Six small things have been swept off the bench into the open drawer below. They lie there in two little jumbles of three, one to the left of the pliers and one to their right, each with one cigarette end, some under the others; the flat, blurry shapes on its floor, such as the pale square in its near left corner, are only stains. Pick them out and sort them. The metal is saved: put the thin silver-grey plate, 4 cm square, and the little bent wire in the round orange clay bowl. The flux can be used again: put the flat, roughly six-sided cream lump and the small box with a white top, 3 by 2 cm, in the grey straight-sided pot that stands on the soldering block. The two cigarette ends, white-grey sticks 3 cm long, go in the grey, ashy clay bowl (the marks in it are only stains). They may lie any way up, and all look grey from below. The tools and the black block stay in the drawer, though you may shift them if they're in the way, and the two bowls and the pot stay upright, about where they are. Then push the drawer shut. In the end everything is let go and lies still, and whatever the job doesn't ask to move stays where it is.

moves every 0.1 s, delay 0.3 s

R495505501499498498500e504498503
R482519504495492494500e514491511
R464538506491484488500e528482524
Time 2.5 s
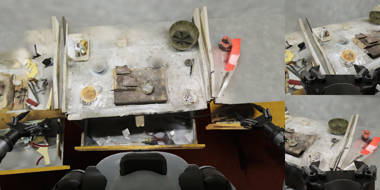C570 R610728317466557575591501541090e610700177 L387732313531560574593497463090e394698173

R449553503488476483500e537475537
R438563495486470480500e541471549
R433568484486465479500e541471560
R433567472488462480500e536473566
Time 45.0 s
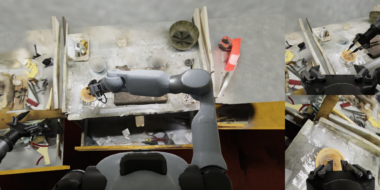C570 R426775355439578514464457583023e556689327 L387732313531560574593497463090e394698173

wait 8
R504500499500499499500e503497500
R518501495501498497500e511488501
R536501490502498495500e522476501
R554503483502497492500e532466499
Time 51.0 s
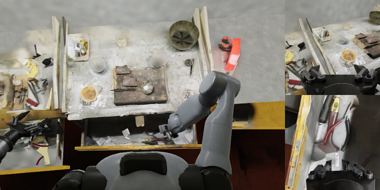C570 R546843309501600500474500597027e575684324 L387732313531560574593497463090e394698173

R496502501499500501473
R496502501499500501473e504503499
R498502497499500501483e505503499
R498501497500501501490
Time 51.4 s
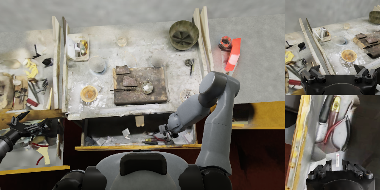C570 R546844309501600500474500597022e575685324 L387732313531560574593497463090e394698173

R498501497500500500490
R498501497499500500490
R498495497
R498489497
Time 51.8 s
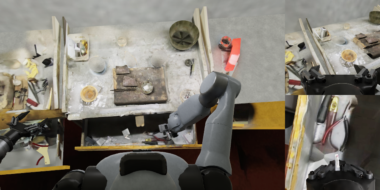C570 R546844310500600500475500597011e576685324 L387732313531560574593497463090e394698173

R498484498
R499484499
R500489499
R500495499
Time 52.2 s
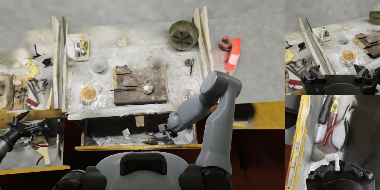C570 R545842309500600500475501597011e576683324 L387732313531560574593497463090e394698173

hold
hold
hold
hold
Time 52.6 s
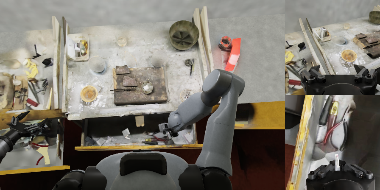C570 R545838309500600499475501597011e578679323 L387732313531560574593497463090e394698173

hold
R499497499e503498499
R496489497498498502490e510492497
R489477495496496504490e518484494
R485465495495495505490e525476491
R482454495495493505490e531471486
R482446497497491505490e536468481
R483440500499489506490e539467476
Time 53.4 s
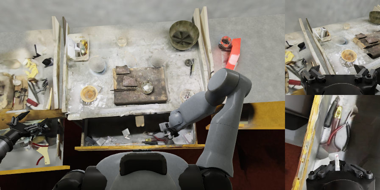C570 R544832307498600495471505596011e583675321 L387732313531560574593497463090e394698173

R486436501500488505490e540468471
R490435505503488503490e539472468
R494438507505488502490e537476466
R498442508507489501490e533480466
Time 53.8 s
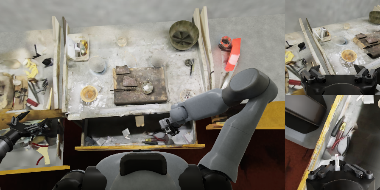C570 R539810305493599489457507590011e597663313 L387732313531560574593497463090e394698173

R501449509508491500490e529485468
R502458508508492500490e523489472
R502468507507494500490e517493479
R501480505504497500490e510496487
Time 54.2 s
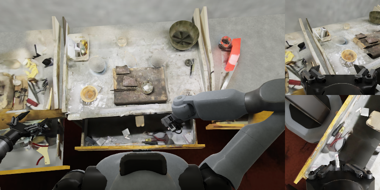C570 R539786308494600495443501582011e611654299 L387732313531560574593497463090e394698173

R499492503e503499496
R499498502
hold
hold
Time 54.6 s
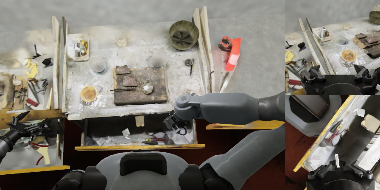C570 R541775310495600502438496578011e617651291 L387732313531560574593497463090e394698173

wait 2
R501500514502501500490e501503500
R511499546504506501490e508510496
R528499579505513501490e515519491
R547497595506518500490e518523488
R556497584506517499490e516521488
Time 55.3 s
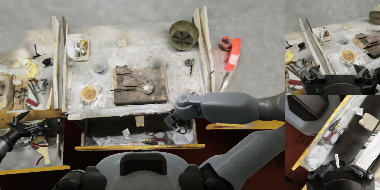C570 R542774314495600504439494579011e618652290 L387732313531560574593497463090e394698173

R545498554504513498490e511514491
R521499522501506499490e504507497
R504500506
hold
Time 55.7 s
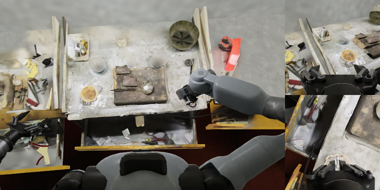C570 R560773345498599512456488589011e624659286 L387732313531560574593497463090e394698173

hold
hold
hold
R501506500
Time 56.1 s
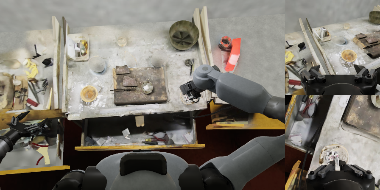C570 R564773349498599512459488590011e625661285 L387732313531560574593497463090e394698173

R502511500
R502514499
R503514498
R504514497
R504512497
R503510498
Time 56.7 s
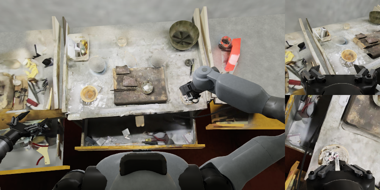C570 R564777349498599513458487590011e625662286 L387732313531560574593497463090e394698173

R502510498
R502507498500500500514
R502504498500500500510
R502503498499500499508
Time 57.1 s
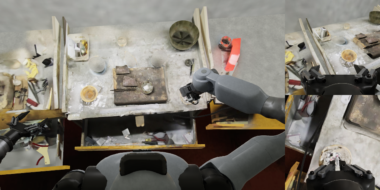C570 R564780349498599513458488590011e625663286 L387732313531560574593497463090e394698173

R501503498
R502502497
R503502497
R502496497
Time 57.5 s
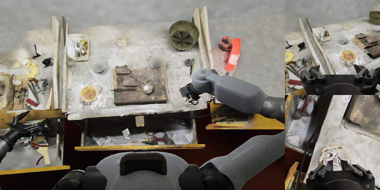C570 R564781349498599513458487590020e624664287 L387732313531560574593497463090e394698173

R502490497
R501487498
R500490499
R500490499
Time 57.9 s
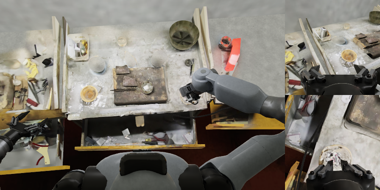C570 R564780349499599512458488590020e624663287 L387732313531560574593497463090e394698173

R499489499
R499493500
R499498499
hold
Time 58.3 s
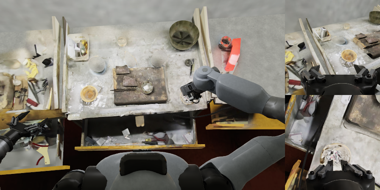C570 R565776348499599512458489590020e625661285 L387732313531560574593497463090e394698173

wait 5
R500498498e500497499
R502494493500498497500e495487502
R508490487500495492500e489472504
R515485481499493487500e482459504
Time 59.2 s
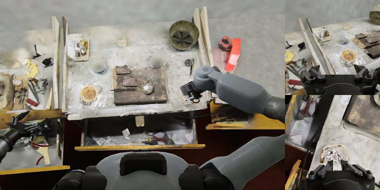C570 R564774348499599512458488590020e625660285 L387732313531560574593497463090e394698173

R528479476499494483500e478449499
R542472472499496480500e475441491
R555467470499499479500e473438481
R563462469500502479500e472440472
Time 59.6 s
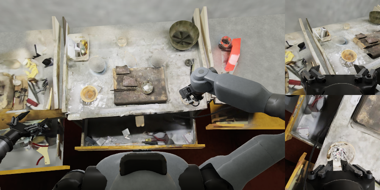C570 R568769343511599512451495587020e620648285 L387732313531560574593497463090e394698173

R564460467501505481500e474446466
R558463468501507484500e477456466
R546470473501507487500e481468471
R529481482500505492500e488482482
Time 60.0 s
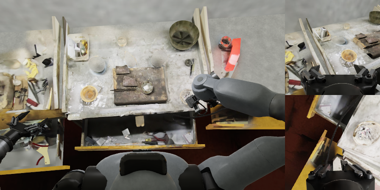C570 R589755330538592511452510587020e609625278 L387732313531560574593497463090e394698173

R512492491500502497500e495492492
R504498497
R502500499
R502501499
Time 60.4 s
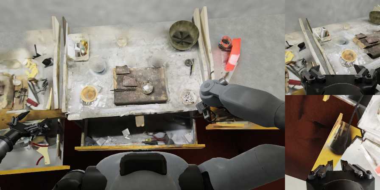C570 R604744321552585508460516590020e602613269 L387732313531560574593497463090e394698173

hold
hold
hold
hold
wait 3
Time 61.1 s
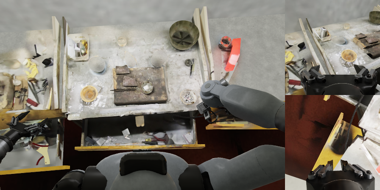C570 R605744321552585508460516590020e602613268 L387732313531560574593497463090e394698173

L500500500500500500465
L500500500500500500465
L500500500500500500474
L500500500500500500492
hold
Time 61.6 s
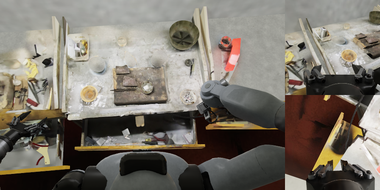C570 R605744321552585508460516590020e602613268 L387732313531560574593497463072e394698173

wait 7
L502501502e498498501
L509503508500502500500e493493504
L520507516500504499500e485487508
L529512522500505498500e479481513
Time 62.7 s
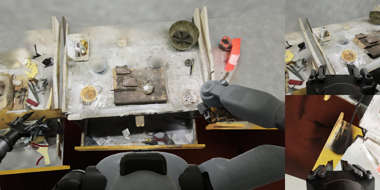C570 R605744321552585508460516590020e602613268 L387732313531560574593497464055e394697173

L538519525499505496500e474476518
L547525524497504494500e471472523
L553532521495503492500e469471529
L557538515493502491500e469472534
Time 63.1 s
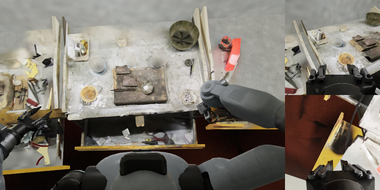C570 R605744321552585508460516590020e602613268 L395735321535558573591496460055e388692177

L559545506491500490500e470474539
L558551495488497490500e472477542
L555556484484495490500e475482545
L551558473482495491500e477487546
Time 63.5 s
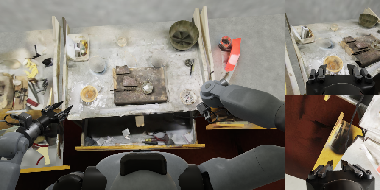C570 R605744321552585508460516590020e602613268 L416747329543558569590483459055e376681190

L545558464481494493500e481491545
L537555457480493495500e485495542
L531548454481494497500e489499537
L524539456483495499500e492501530
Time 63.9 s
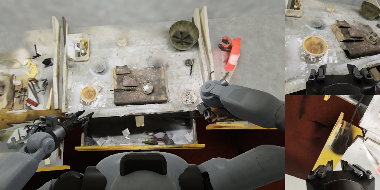C570 R605744321552585508460516590020e602613268 L436769323544567559590465473055e367675208

L518528463487497499500e495502522
L512516476492499499500e497501513
L504507489496499500500e499500506
L501501497
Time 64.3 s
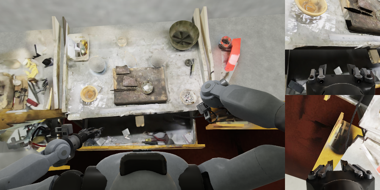C570 R605744321552585508460516590020e602613268 L446787306541579545590458491055e363674222

L501500500
hold
hold
hold
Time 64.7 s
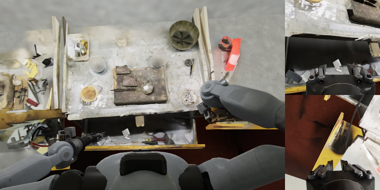C570 R605744321552585508460516590020e602613268 L448790301541581541590457494055e362674224

L501501501e499501503
L502504504499499499500e498503511
L504509508498498499500e496506522
L505515512497497500500e496510534
L508520515496496500500e496513544
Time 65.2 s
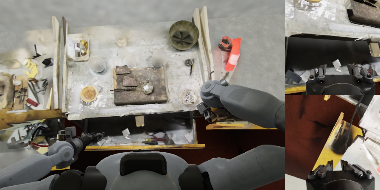C570 R605744321552585508460516590020e602613268 L448790302541581541590457495055e362674227

L510524516496495500500e499515552
L511528517495494501500e503517559
L512531517493494503500e509518566
L514533517492494504500e516520570
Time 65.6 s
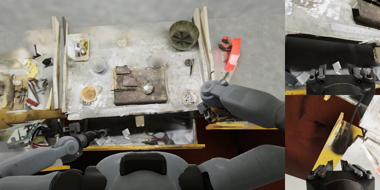C570 R605744321552585508460516590020e602613268 L451796307540583540590456502055e361679242

L516534514492494506500e523520571
L516535511492493508500e530520570
L519533507492493508500e537520567
L519531502492494509500e542519562
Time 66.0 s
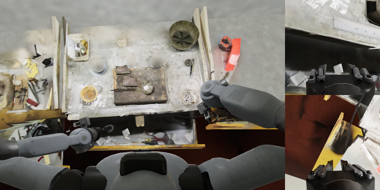C570 R605744321552585508460516590020e602613268 L457809313532589534591461517055e367686268

L518528499493494510500e546517556
L518524496493494510500e549515550
L517520493494495510500e549513542
L515515494495496510500e546511535
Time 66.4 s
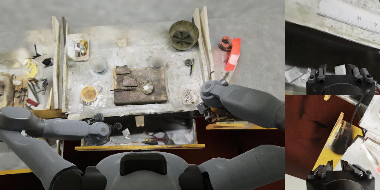C570 R605744321552585508460516590020e602613268 L465822315517595526592476531055e383694294

L514511492496497509500e542509527
L512508493497497507500e535507520
L508506493497498505500e526505514
L504503497499499504500e515503508
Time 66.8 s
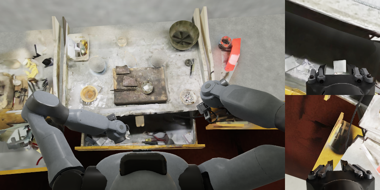C570 R605744321552585508460516590020e602613268 L472829311501598519592492540055e402699310

Le506501503
hold
hold
hold
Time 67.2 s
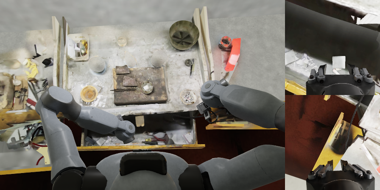C570 R605744321552585508460516590020e602613268 L474831309493599516591500542055e412701315

hold
L501506502501501498500
L502512503501501497500
L500515502501501497500
L501514503501502497500e491513490
L500509501e491510491
